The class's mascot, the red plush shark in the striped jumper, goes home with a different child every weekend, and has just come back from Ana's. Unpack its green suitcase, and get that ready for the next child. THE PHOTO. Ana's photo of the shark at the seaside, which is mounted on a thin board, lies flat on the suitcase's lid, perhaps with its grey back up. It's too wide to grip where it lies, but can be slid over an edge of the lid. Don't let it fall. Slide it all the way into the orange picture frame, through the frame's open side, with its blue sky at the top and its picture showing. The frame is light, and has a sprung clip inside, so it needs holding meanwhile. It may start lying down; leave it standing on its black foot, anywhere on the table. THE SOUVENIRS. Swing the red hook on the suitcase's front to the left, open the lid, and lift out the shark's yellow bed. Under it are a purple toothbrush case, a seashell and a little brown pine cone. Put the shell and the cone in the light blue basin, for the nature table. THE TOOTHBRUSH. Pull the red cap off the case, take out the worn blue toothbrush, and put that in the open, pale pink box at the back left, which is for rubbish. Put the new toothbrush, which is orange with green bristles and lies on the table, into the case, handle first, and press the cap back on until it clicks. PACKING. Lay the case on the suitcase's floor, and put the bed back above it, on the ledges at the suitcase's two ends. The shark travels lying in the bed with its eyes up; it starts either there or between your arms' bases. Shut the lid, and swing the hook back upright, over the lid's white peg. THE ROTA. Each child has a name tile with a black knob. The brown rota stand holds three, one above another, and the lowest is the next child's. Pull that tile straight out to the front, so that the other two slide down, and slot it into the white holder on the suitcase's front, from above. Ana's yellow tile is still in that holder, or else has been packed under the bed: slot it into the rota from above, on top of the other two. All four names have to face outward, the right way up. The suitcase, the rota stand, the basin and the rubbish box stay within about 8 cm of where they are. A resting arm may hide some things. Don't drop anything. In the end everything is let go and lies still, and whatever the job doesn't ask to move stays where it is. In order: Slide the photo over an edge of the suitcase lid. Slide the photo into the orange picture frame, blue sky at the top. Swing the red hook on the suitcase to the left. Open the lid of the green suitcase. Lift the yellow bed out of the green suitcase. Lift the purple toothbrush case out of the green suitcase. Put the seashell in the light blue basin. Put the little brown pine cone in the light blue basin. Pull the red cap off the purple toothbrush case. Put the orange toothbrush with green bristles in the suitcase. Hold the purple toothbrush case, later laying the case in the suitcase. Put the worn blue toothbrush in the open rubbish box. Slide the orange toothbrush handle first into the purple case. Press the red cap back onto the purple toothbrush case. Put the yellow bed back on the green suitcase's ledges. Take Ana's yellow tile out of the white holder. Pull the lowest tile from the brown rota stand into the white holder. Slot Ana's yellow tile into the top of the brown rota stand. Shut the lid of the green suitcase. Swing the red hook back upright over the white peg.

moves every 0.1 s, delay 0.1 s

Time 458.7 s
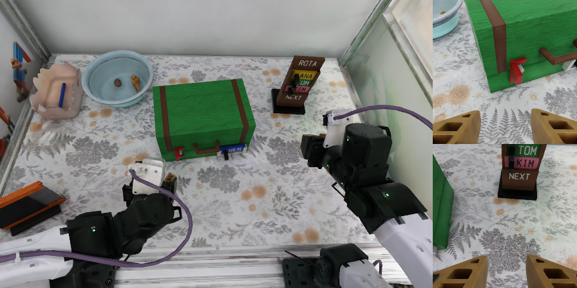C561 R569632329495557582600500506029 L475644308515547587599500484039

hold
hold
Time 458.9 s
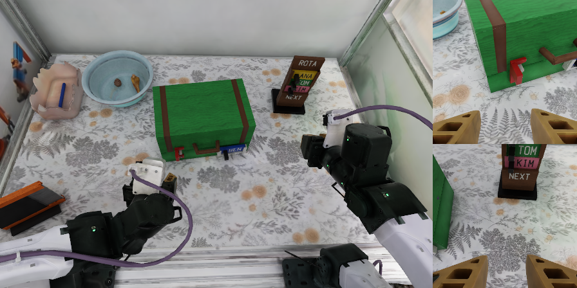C561 R569632329495557582600500506029 L475644308514547587599500484039

done
